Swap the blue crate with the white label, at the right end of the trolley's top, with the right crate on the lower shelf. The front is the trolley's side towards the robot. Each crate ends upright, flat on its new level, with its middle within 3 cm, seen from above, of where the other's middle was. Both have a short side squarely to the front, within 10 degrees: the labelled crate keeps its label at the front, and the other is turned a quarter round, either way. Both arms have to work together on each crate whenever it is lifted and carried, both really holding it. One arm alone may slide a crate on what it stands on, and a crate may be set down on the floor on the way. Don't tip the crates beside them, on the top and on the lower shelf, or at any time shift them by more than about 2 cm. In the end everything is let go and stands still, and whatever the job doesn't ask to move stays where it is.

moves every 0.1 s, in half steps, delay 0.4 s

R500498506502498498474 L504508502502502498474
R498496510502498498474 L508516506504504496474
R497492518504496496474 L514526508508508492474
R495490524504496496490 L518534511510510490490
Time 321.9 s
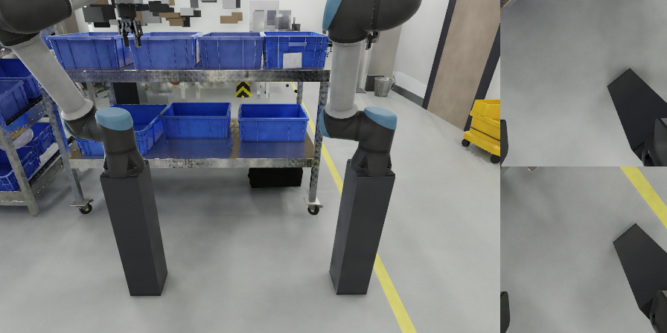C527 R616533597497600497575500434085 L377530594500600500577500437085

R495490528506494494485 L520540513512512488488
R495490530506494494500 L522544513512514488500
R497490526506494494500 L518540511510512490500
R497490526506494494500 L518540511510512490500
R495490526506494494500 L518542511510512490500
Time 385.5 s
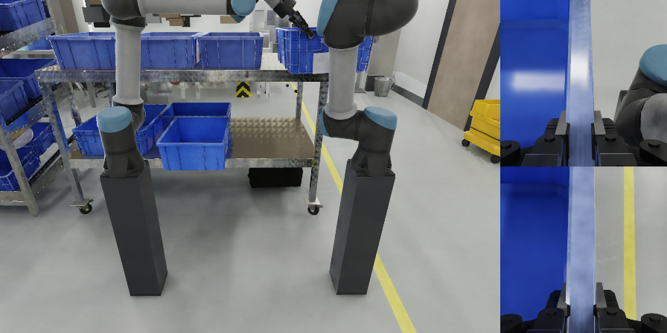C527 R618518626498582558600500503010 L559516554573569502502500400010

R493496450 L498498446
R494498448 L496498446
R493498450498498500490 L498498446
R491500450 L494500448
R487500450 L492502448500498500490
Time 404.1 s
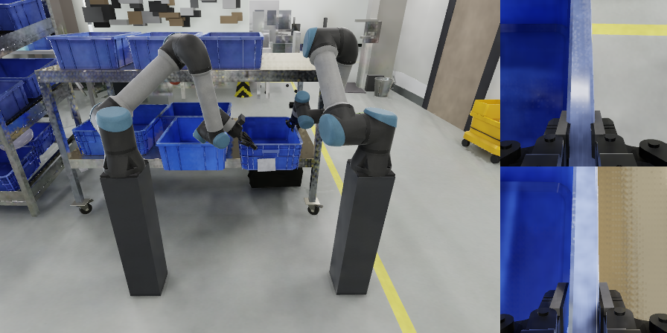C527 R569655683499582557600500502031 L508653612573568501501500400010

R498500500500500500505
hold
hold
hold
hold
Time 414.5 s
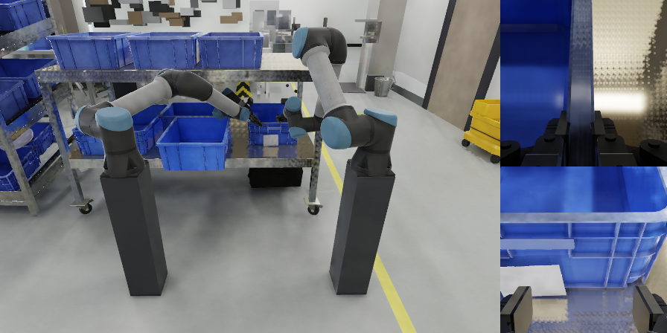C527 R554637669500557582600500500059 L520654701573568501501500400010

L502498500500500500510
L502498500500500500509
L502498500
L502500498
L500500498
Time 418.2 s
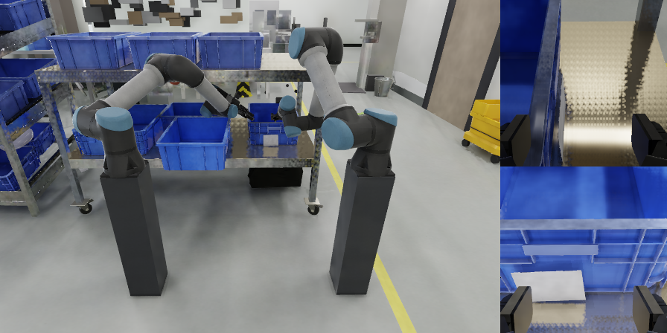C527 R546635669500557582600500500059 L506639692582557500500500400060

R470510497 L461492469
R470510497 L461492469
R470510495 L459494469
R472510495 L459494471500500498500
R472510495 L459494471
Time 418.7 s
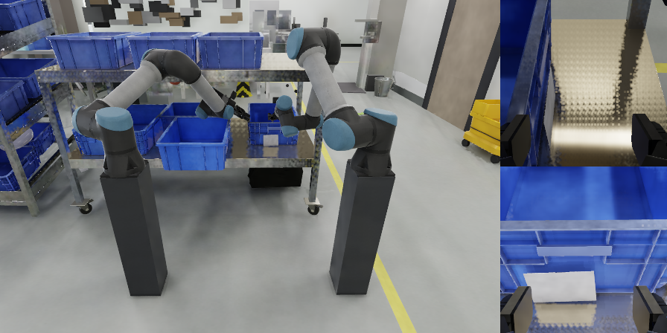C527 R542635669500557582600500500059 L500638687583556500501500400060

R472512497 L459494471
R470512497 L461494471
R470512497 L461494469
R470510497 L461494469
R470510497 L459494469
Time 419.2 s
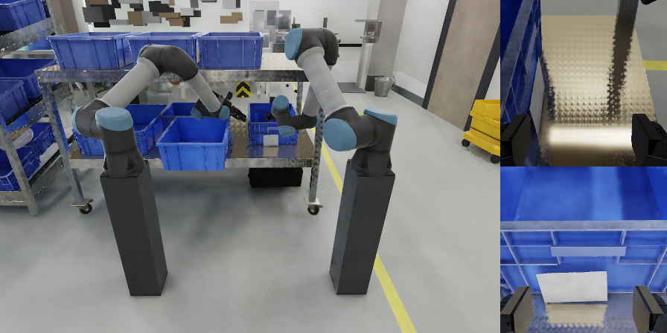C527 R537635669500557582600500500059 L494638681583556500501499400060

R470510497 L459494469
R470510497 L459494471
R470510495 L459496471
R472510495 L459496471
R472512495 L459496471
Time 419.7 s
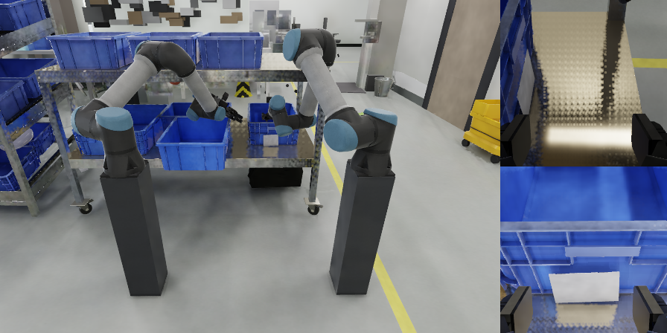C527 R533635669500557582600500500059 L489637677583556500501499400060

R472512497 L459496471
R470512497 L459496471
R470510497 L459496471
R470510497 L459496471
R470510497 L461496471
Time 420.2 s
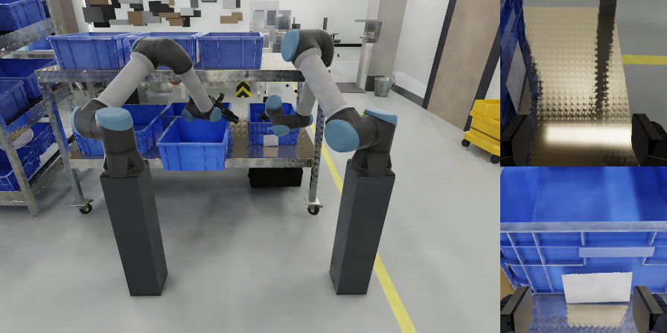C527 R529635669500557582600500500059 L483637672583556500501499400060

R472510497 L461496471
R472510497 L459496471
R472510495 L459496471
R472510495 L459496471
R470510495 L459496471
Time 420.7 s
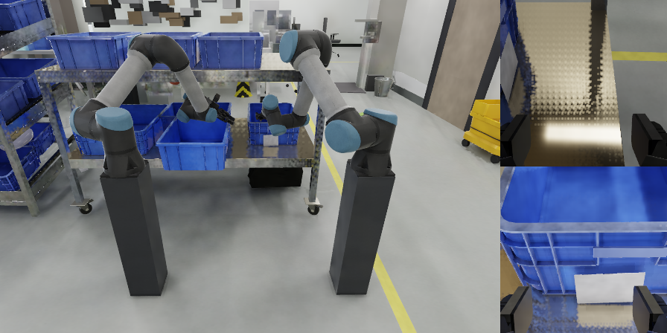C527 R524634670500557582600500500059 L477637667583556500501499400060

R470510497 L459496471502500502500
R470510497 L459496471
R472510497 L459496471
R472510497 L459496473
R472510497 L457498473
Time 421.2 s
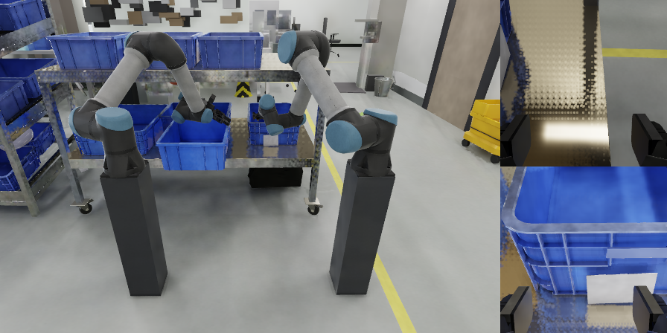C527 R521634670500557582600500500059 L472637662583556500501499400060

R472510497 L457498473500500502500
R470510497 L457498473
R470510495 L457498473
R470510495 L459498473500500502500
R472510495 L459498473
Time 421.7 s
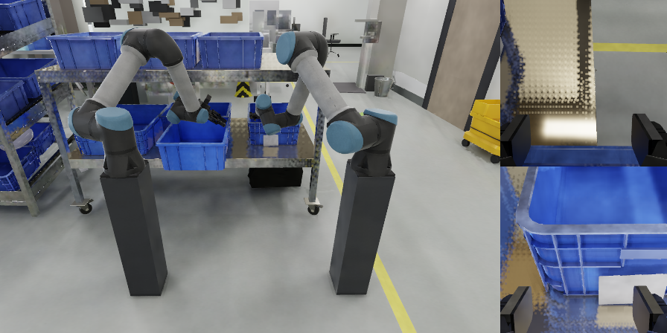C527 R516634670500557582600500500059 L466637657583556500501500400060

R472510497 L459496473502500502500
R472510497 L457496473
R472510497 L457498473502500504500
R472510497 L457498473
R472508497 L457498473
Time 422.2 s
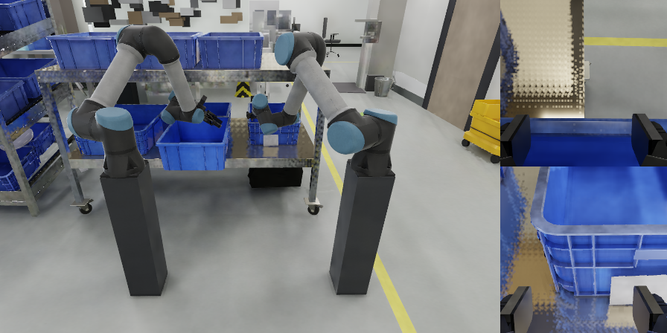C527 R512634670500557582600500500059 L460637653582557500501499400060

R472508497 L457500473500500504500
R472508495 L457500473
R472510495 L457500475
R472510495 L457500475500500504500
R472510497 L457500475
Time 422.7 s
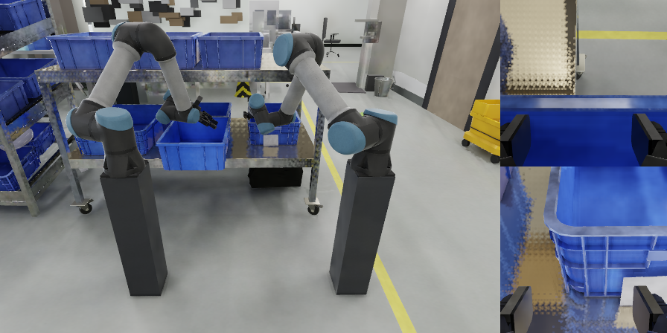C527 R508633670500557582600500500059 L454636648581559500500500400060

R472510497 L457500475500500506500
R472510497 L455500473
R472510497 L455500473500500506500
R470510497 L455500473
R470510497 L455500475500500506500
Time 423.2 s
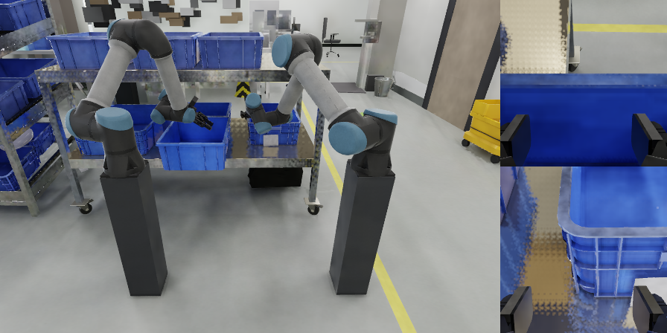C527 R504633670500557582600500500059 L448636644580560500500500400060

R470510495 L455500475
R472510495 L457500475500498506500
R472510495 L457500475
R472510497 L457502475500498506500
R472512497 L455502475500500506500
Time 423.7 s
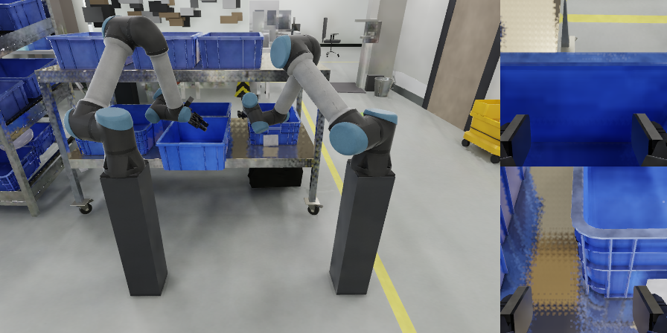C527 R500632670500557582600500500059 L442636640578562500500500400060

R472512497 L455502475500500506500
R470514497 L455500475500500506500
R470514497 L455500473500500506500
R470514495 L455500473500500506500
R472514495 L455500473500500508500
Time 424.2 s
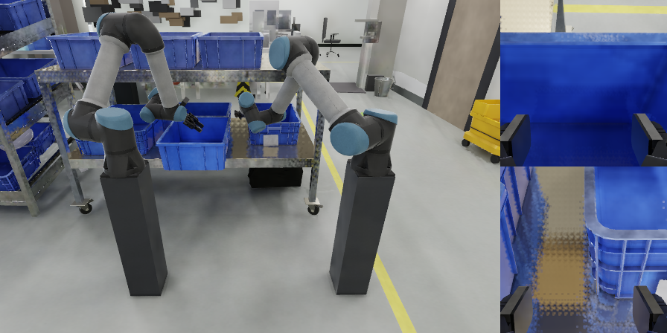C527 R496632670500557582600500500059 L436636636577564500501500400060

R472514495 L455500475500500508500
R472514497 L455500475500500508500
R470516497 L455500475500500508500
R470516497 L455500475500500508500
R470516497 L455500473500500508500
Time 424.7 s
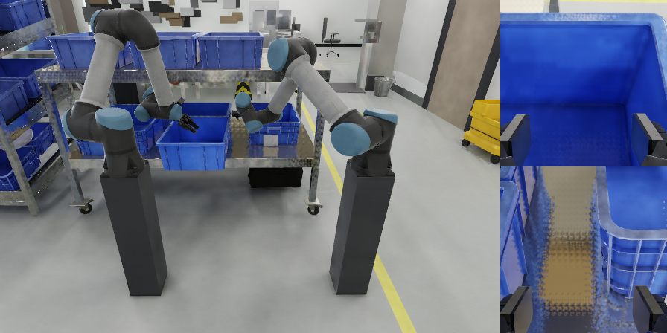C527 R492632670500557582600500500059 L429636632575566500500500400060

R470516497 L455500473500500508500
R470516495 L457500473500500508500
R470518495 L457500475500500508500
R470518495 L457500475500500508500
R470520497 L455500475500500508500
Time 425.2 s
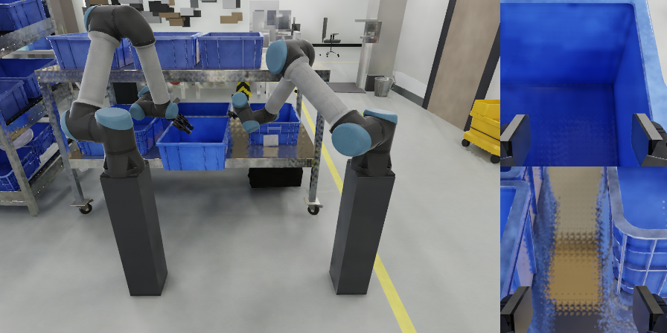C527 R487632670500557582600500500059 L423636628572569500500500400060

R470520497 L455500473500500508500
R470520497 L455500473502500508500
R470520497 L455500473502500508500
R470520495 L455500473500500508500
R470520495 L455500475500500510500
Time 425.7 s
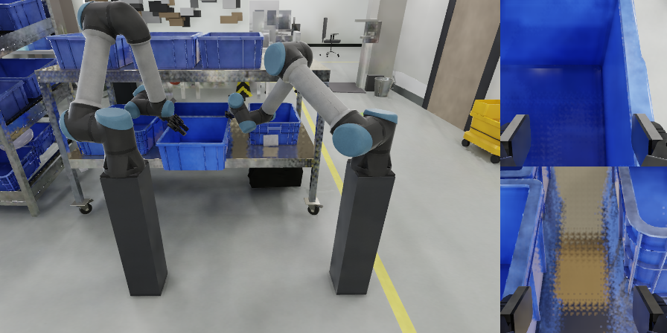C527 R482633670500557582600500500059 L416636623569573500500500400060

R470520495 L457500475500500510500
R476520495 L465500481500500508500
R478520497 L467500481500500506500
R478520497 L468498483500500506500
R480520497 L468498483500500506500
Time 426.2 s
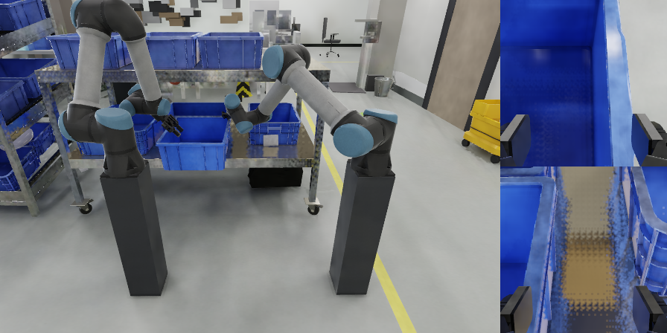C527 R478634670500557582600500500059 L410636619566575500500500400060

R480520495 L470498483500500506500
R480520495 L472500483500500506500
R482520495 L474500485500500506500
R484518496 L476500487
R486518496 L476500487500500506500
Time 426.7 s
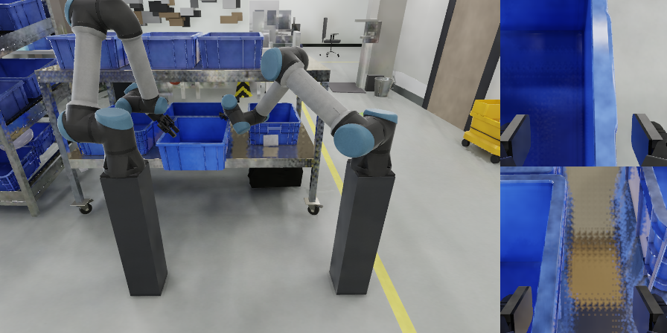C527 R475635670500557582600500500059 L406636616563577500500500400060

R486518496 L478500489
R488518496 L480500489
R488518496 L482500491
R490518496 L484500492500500504500
R492518496 L486500494
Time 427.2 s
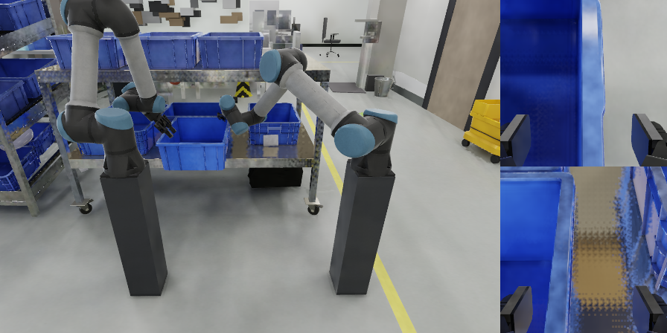C527 R473635670500557582600500500059 L402636614561579500499500400060

R492516496 L486500494
R494516496 L488500496
R494516496 L488500496
R494516496 L490500496
R494516496 L490500496500500502500
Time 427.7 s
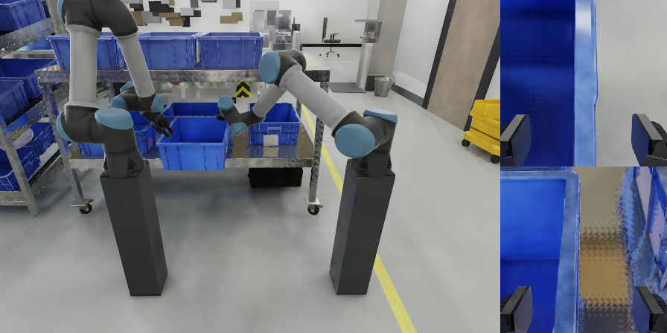C527 R471636670500557582600500500059 L400636613560580500499500400060

R494516496 L490500496
R494516496 L490500496
R494516496 L490500496
R494516496 L490500496500500504500
R494516496 L490500496
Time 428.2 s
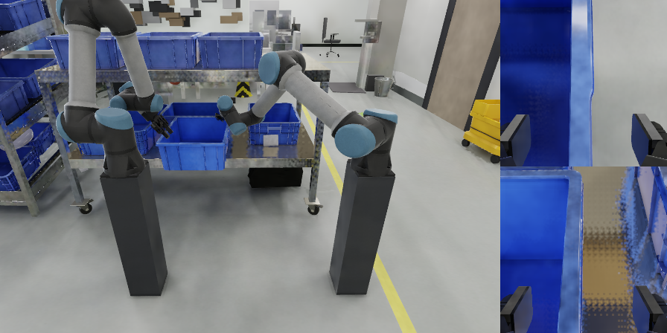C527 R470636670500557582600500500059 L399636612559581500499500400060

R494516496 L490500496
R496516496 L490500496
R496516496 L492500498
R498516496 L494500498
R498516496 L496500500
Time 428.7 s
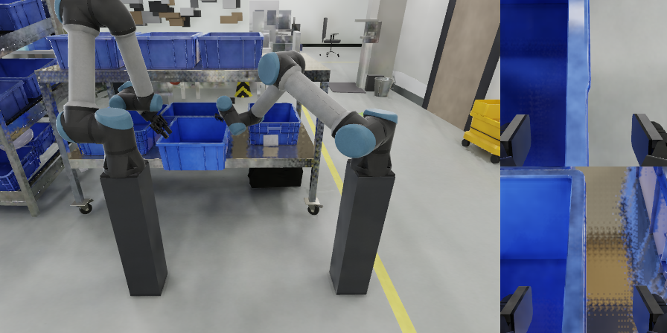C527 R469636670500557582600500500059 L398636611558581500499500400060

R500514496
R500510496
R500506498
hold
hold
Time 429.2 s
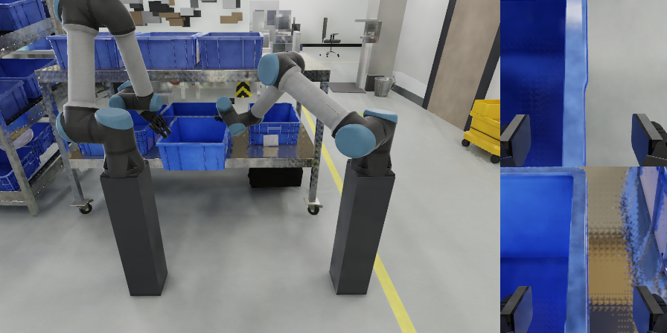C527 R469637670500557582600500500059 L397636611558582500499500400060

hold
hold
hold
hold
hold
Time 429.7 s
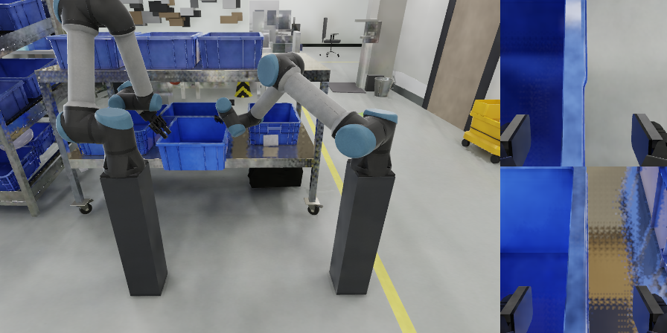C527 R469639670500557582600500500059 L397636611557582499499500400060

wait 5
R498504506492500500500 L506508502500500502500
R494510512486500500500 L510516506500500506500
R493516518480500499500 L514526506500500508500
R493520522476502501500 L518536507500500510500
R493524524476502501500 L518540507500500510500
R495520522478502501500 L518538505500500510500
R497522520480500501500 L514538502500500508500
R500522516484500502500 L512538500500500508500
R500524514486500500500 L510538498500500506500
R500524512488500500500 L508536496
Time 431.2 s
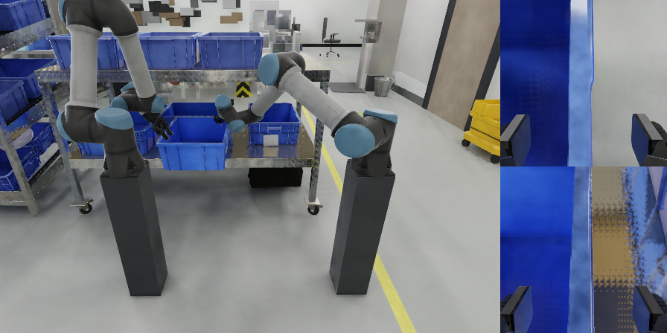C527 R468642672500566575600499500059 L399640612554584500499500400060

R502526510488500500500 L506534496498500506500
R502528508490500500500 L506532494
R504528508490500500500 L504530494
R504528506492502500500 L504528494
R504526506492502500500 L504524494
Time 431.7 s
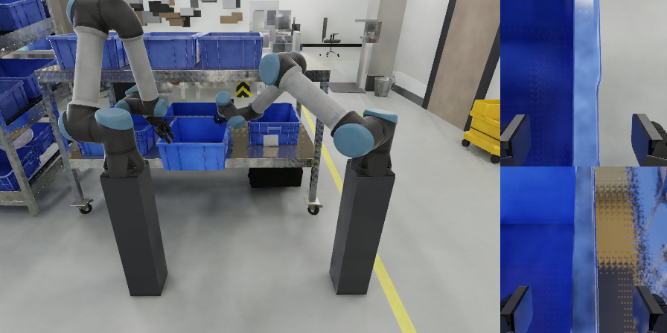C527 R467645674500571570600500500059 L401644613551586501499501400060

R504526504492502500500 L504522494498500504500
R504524504492500500500 L504520496
R502524504494500500500 L504520496
R502522504494500500500 L502518496
R502522504 L502516496
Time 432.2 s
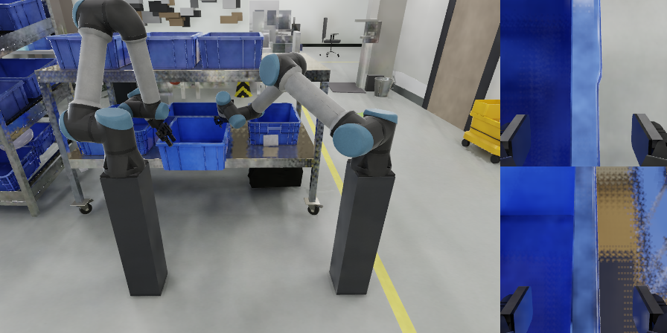C527 R467647675500574567600500500059 L401648613550587500499500400060

R504520502 L502514496
R504520502496500498500 L502514496
R504518502 L502512496500500502500
R504518502494500498500 L502512496
R504518502 L502512496
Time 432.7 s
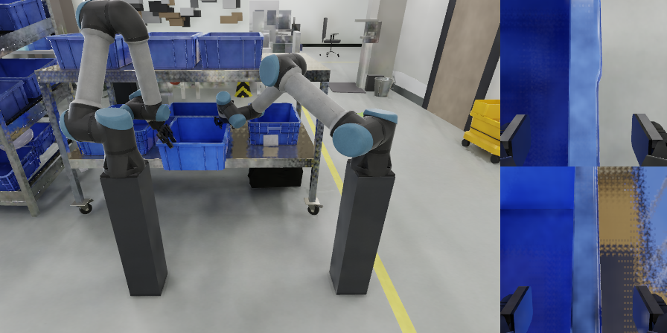C527 R467649676500576565600500500059 L402650613549587500500500400060

R504518502 L502512496
R504518502 L502514494
R504518502496500500500 L502514494
R504518502 L502514494498500502500
R504518502 L502514494
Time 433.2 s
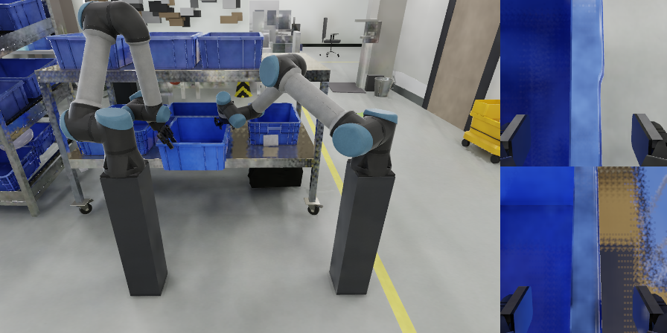C527 R467650676500577564600500500059 L402651613548588500500501400060

R504518502496502500500 L500512494
R504516502496502500460 L500510496498500502460
R504514500496502500460 L500508496498500502460
R502514500498500498460 L500506496498500502460
R502512500 L500504496
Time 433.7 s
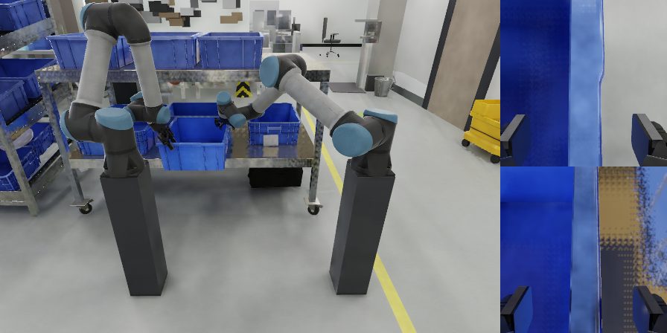C527 R467651676500578563600500500059 L402652613548588500500501400060

R502512500498500498460 L500504496500500502460
R502510500498500500464 L500504496500500500469
R502508500498500500478 L500502496500500500481
R502504500500500500481 L500502496500500500481
R502502500500500500487 L500502498500500500490
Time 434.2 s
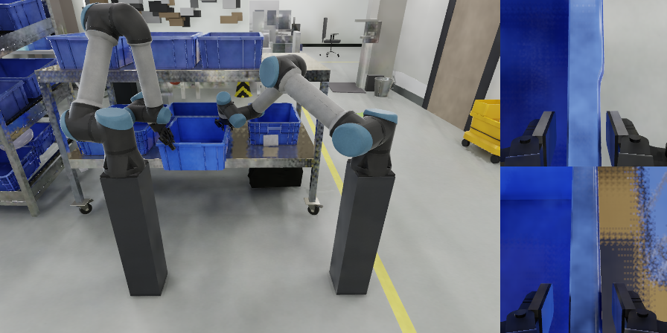C527 R467652677500579562600500500029 L402653613547588500500500400025

R500502498500500500490 L500502498500500500490
R500502498500500500490 L500502498498500500490
R500502498500500500490
hold
hold
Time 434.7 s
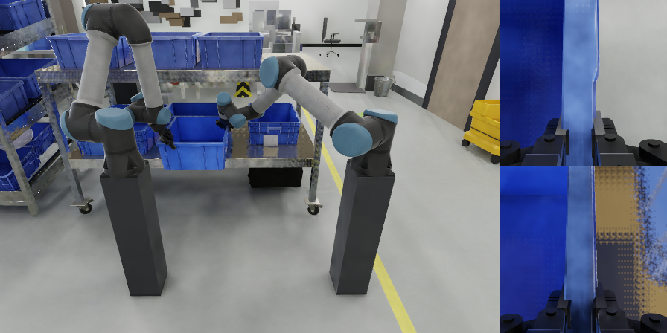C527 R467653677500579561600500500010 L402653613547588500500500400010

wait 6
R500494498 L498492498
R500486498 L498486498
R500464498 L498462498
R500442498 L498442498
R500444500 L500446498
R500448500 L500458498
R498460502 L500472500
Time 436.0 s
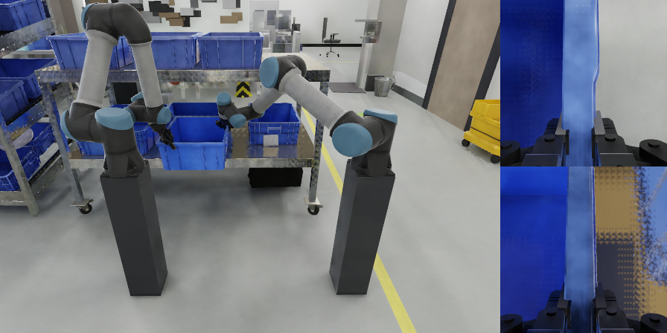C527 R467653677500579561600500500010 L402653612547588500500500400010

R498468502 L500484500
R498474502 L498490500
R498476502 L498492500
R498476504 L498494500
R498476504 L500494500
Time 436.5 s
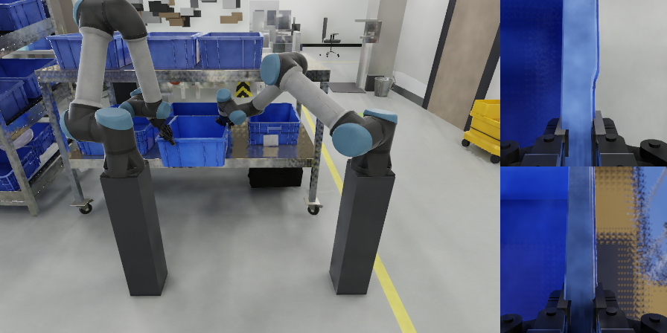C527 R468649676501580561600499500010 L403647612547588499500499400011

R498472498 L498490496
R498468490 L496486492502502500490
R499458472502504502490 L493476478502504500490
R499448456502506502490 L489466466502506500490
R502424426504510502490 L486442442502510500490
R507402400504512502490 L484422420502512500490
R516380380504512500490 L491400404502512498490
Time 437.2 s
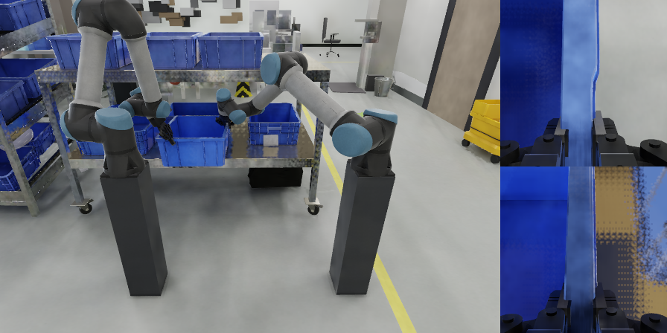C527 R468648675501580560600499500010 L402646612547588499500499400011

R515394402504510500490 L494416422502510498490
R521384399504508500490 L502406416502508498490
R533372403504506502490 L518394417502508498490
R547356399502506502490 L535376409502506500490
R540378423 L532398429
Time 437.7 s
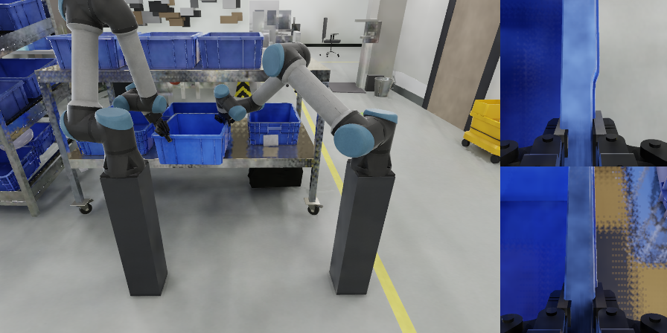C527 R468640664503580560600499495010 L401638603546588497495499400011

R554368432 L548388431
R564362440504500502490 L562382436500500500490
R580352444504498502490 L584372434500498498490
R565378458 L572398448
R575374460504496502490 L584394446502496498490
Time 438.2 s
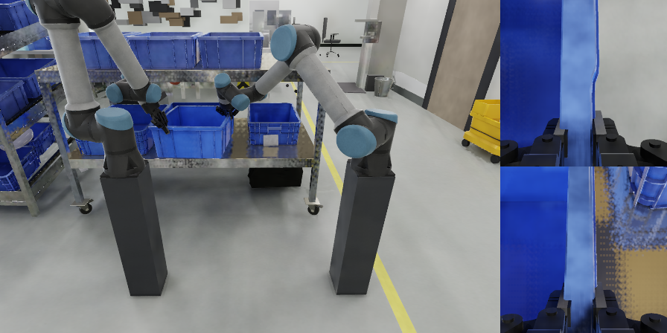C527 R474623649506580560600499492010 L404621590546588496492500400011

R563398468 L569416456
R557416474 L561432462
R549432477 L553446468
R543444481502498502490 L545458473500498498490
R539450483 L541464475
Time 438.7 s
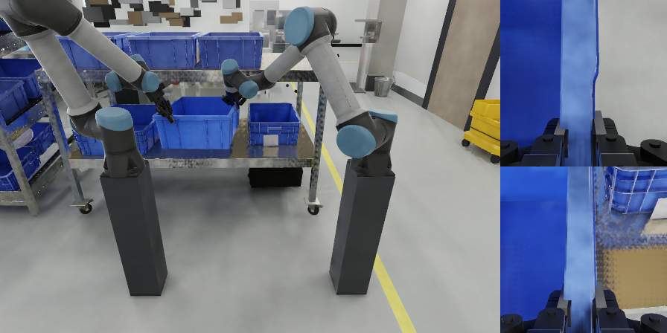C527 R484607641505580560600499493010 L415605581546588496493499400011

R539452483 L539466477
R537454483 L539468477502498500490
R536454485 L539468477
R537458483504498502490 L539472477
R539460481 L539474475
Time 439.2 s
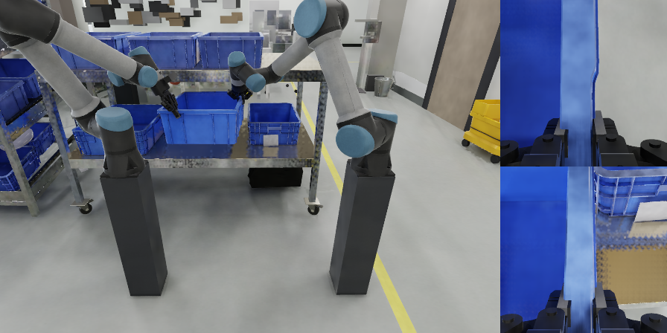C527 R490600637504580560600499495010 L422599577547588497494499400011

R539464481 L539478473500498498490
R539466479 L539478473
R539466479 L539480473
R539468479 L539482471
R539468477 L539482471
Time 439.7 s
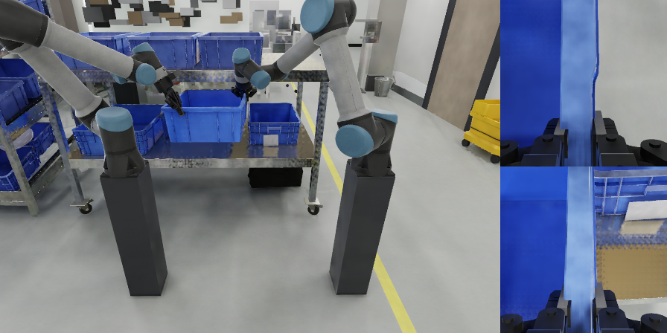C527 R495597635504580560600499496010 L427596574546589498495500400011

R537468477504498502490 L539482471
R537470477 L539484471502498498490
R537474477 L539488469
R537476475 L539490469
R539478475 L539492469
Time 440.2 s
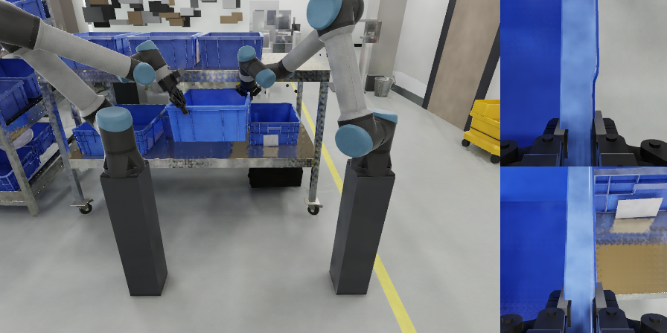C527 R500594631503580560600499496010 L433593569546589498496499400011

R539478473 L539492467
R539480473 L539492467
R539480473 L539492467
R537480473502498502490 L539494469
R537482473 L539496469500498498490
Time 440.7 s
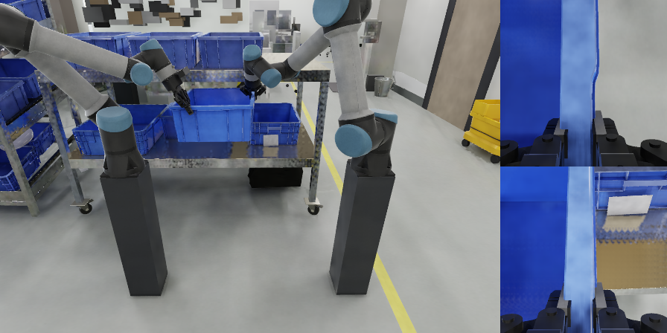C527 R506593627503580561600498497010 L439592565546589498497500400011

R537484473 L539498467
R537486473 L539498467
R537486473 L539500467
R537488471 L537500467
R537488471 L537502467
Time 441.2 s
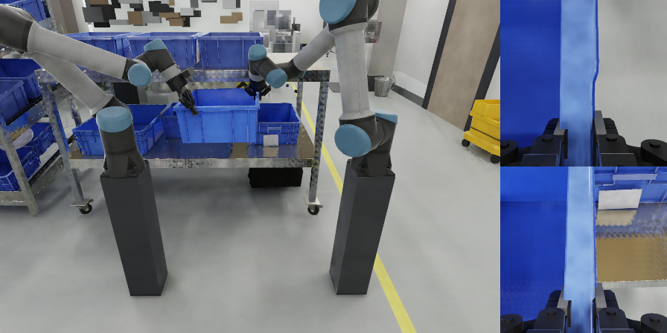C527 R512593623503580560600498498010 L445591560546589499497500400011

R537488471 L537502467
R537488471 L537502467
R537488471 L539502467
R537488473504498504490 L539500467
R537488473 L539500467500498498490
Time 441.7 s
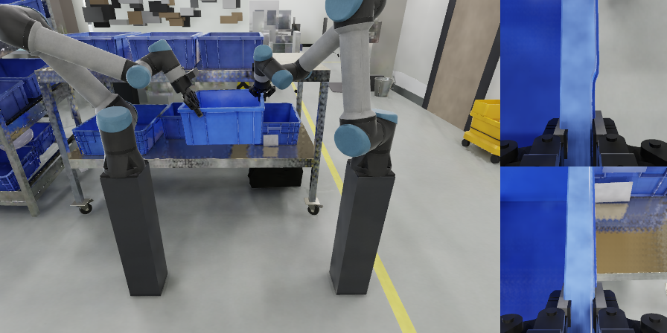C527 R517593618502580560600498498010 L451592555547588499498500400011

R537488473 L539500467
R537486471 L539500467
R537486471 L539500467
R537486471 L539498467
R537486473 L539498467
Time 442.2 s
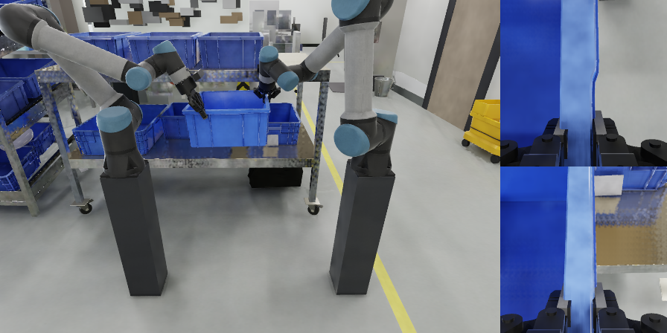C527 R522593614502580560600499499010 L456592550547588499499500400011

R537484473 L541494467
R539482473 L541492467
R539480475 L541490469
R539480475 L541490469500498500490
R539480475504498502490 L543488469
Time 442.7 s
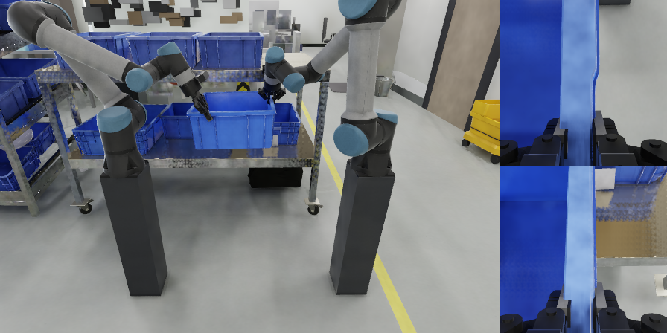C527 R527594609501580560600499500010 L462593545547588500499500400011

R539478475 L543488469
R539478475 L543488467
R539478475 L543488467
R539476475 L541484469
R539474477 L541482471
